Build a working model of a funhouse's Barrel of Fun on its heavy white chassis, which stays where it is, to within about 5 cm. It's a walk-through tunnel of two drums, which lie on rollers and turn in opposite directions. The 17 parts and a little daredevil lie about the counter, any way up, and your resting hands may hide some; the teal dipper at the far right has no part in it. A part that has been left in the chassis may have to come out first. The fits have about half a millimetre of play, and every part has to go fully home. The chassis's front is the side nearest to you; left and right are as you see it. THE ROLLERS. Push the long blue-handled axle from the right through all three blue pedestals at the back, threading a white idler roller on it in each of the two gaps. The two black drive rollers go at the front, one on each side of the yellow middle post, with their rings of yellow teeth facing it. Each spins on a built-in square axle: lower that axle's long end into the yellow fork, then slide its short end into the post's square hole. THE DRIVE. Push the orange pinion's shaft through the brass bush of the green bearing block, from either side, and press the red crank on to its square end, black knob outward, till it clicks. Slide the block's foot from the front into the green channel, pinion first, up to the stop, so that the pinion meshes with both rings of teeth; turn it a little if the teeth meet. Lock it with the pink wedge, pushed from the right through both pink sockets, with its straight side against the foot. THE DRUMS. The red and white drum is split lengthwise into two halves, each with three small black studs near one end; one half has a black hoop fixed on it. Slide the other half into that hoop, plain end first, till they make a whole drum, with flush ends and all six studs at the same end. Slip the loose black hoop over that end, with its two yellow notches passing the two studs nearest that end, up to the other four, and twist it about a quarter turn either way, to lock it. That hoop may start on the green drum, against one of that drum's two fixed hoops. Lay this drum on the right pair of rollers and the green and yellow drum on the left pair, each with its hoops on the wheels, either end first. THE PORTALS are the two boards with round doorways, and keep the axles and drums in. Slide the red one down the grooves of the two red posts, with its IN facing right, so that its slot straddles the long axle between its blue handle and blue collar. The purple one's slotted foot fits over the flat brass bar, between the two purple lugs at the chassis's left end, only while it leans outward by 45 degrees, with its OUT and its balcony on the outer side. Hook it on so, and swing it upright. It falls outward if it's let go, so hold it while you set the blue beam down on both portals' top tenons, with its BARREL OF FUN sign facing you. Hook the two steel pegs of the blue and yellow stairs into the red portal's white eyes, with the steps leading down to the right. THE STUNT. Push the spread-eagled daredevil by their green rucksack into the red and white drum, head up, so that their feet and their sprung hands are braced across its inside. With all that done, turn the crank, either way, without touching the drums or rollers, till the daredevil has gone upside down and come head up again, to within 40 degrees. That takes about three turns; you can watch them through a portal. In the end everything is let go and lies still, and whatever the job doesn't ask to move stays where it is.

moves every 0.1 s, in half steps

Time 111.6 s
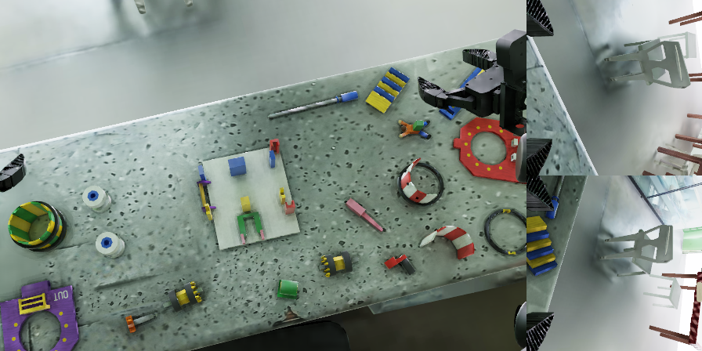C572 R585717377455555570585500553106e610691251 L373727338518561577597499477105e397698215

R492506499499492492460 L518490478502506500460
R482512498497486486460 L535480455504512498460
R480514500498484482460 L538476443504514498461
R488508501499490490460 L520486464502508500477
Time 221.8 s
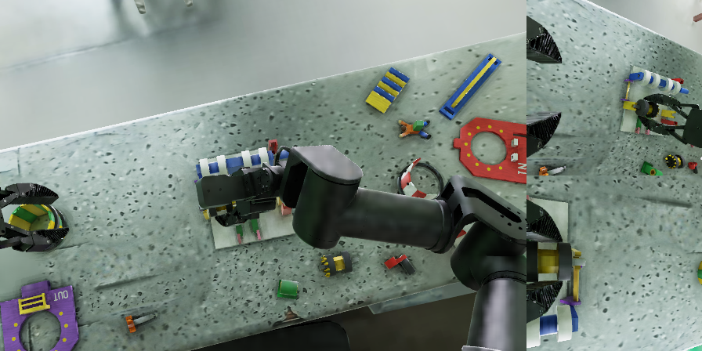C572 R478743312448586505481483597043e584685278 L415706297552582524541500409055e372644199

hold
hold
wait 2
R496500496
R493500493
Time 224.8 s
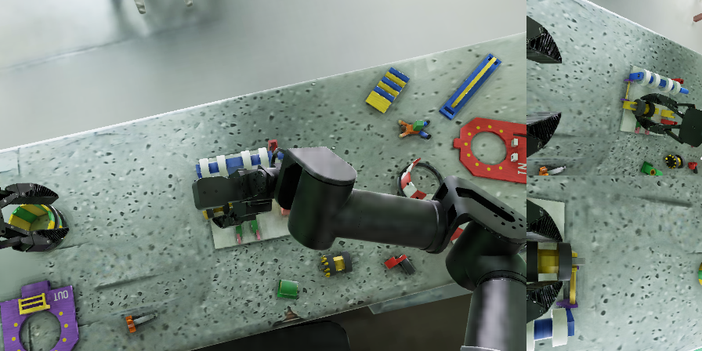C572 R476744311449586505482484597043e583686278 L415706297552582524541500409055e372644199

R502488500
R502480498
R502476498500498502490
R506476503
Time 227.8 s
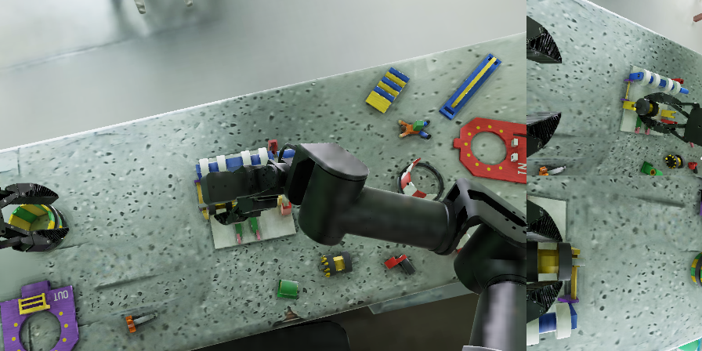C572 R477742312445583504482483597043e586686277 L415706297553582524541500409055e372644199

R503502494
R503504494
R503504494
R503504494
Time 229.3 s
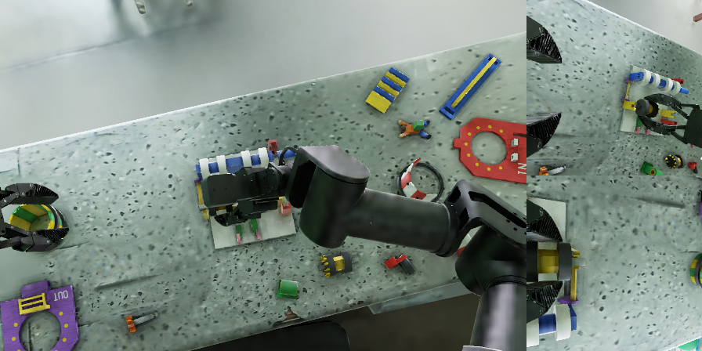C572 R477742312445583505482483597043e586686277 L415706297553582524541500409055e372644199

R503506494
R502506496499500494490
R503506494499500492490
R502506496501500492490
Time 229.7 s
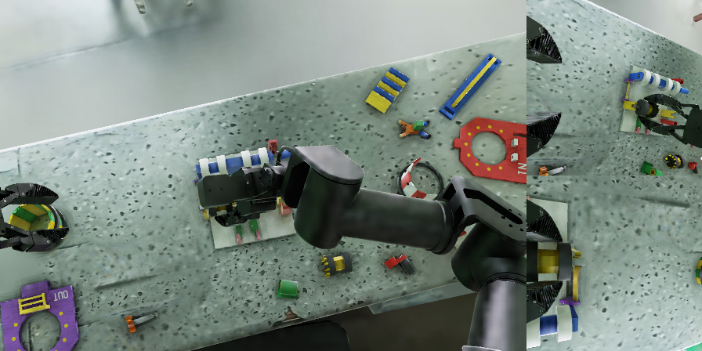C572 R477743312448585505482483597043e584686278 L415706297553582524541500409055e372644199

R502506496501498492490
R502506496501498492490
R502506496501500494490
R502506496499500494490
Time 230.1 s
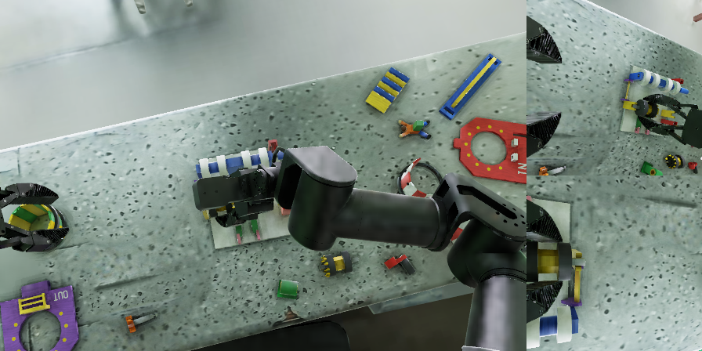C572 R477743311451587506481483597043e583685280 L415706297553582524541500409055e372644199

R502506496499500492490
R502506496501500492490
R500506496501500494490
R500506496499500494490
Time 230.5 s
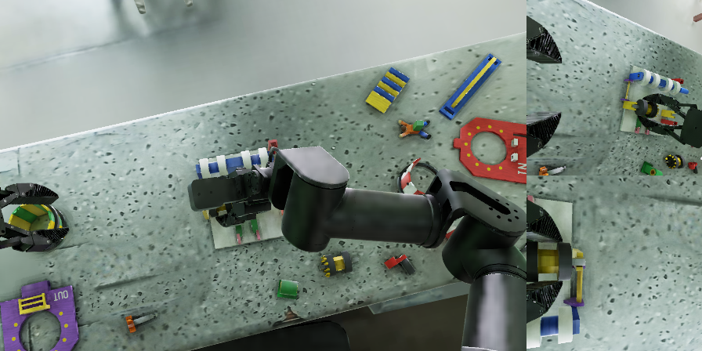C572 R478744312455589507480483597043e580683281 L415706297553582524541500409055e372644199

R500506496499500492490
R500506496501498492490
R500506496501498494490
R500506496
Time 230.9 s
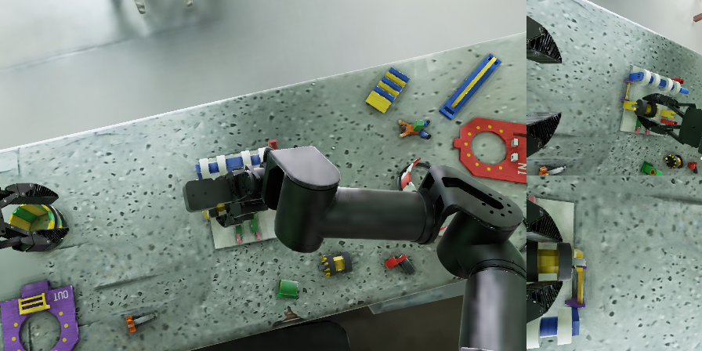C572 R478744312458591507479483596043e578682283 L415706297553582524541500409055e372644199

R500504496
R500504496
R500504496
R500504496
R502504496
R500500500
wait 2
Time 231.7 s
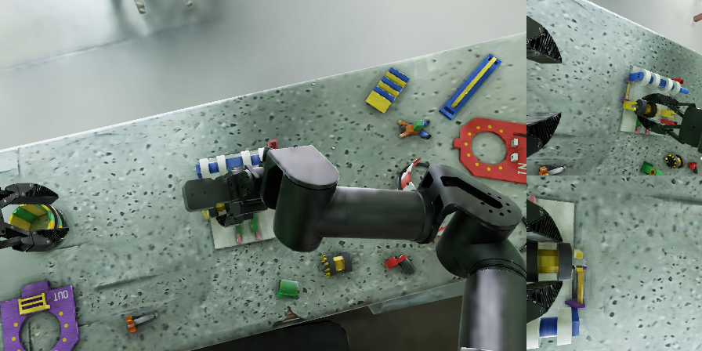C572 R478744312459591507479483596043e577682283 L415706297553582524541500409055e372644199

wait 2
R494502497
R488502497
R490502497
R494502497500500504490
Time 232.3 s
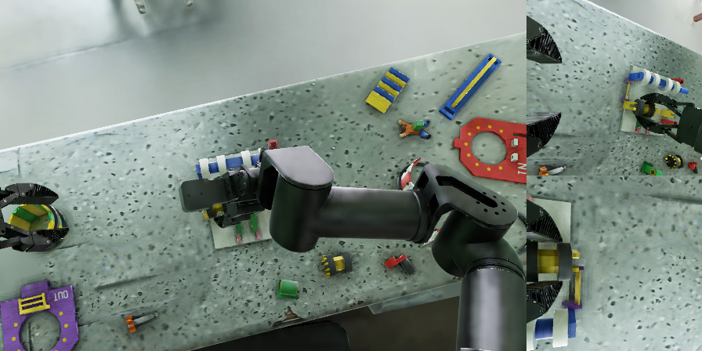C572 R477745311459591507479484596043e577683283 L415706297553582524541500409055e372644199

R496502498499500508490
R498502498497500510490
R498502498497500510490
R498502498497500508490
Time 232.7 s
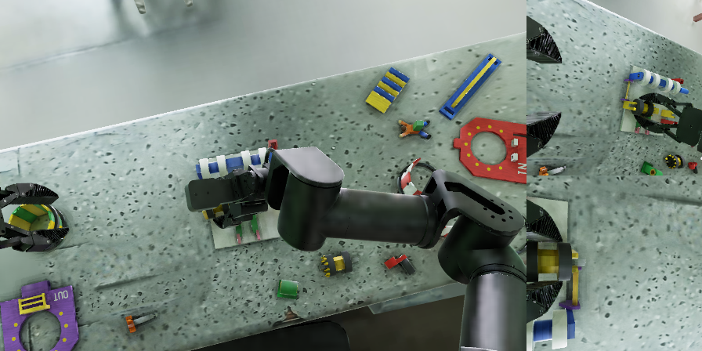C572 R476746311454589505480484597043e579685281 L415706297553582524541500409055e372644199

R500502498497500508490
R500502498499500508490
R500502498499500508490
R500504498
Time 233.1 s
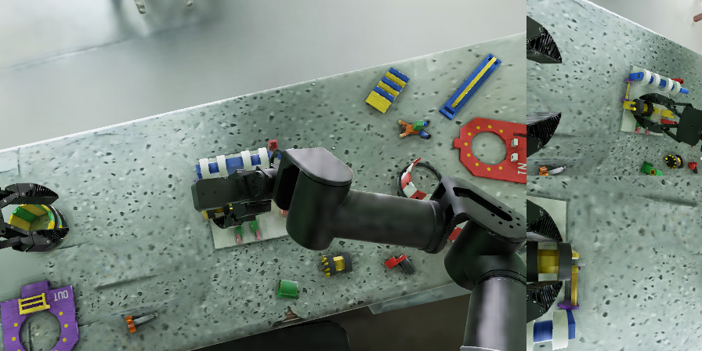C572 R476746311450586505481483597043e582686279 L415706297553582524541500409055e372644199

R500506498498500504490
R500506498
R502504500
R500500500
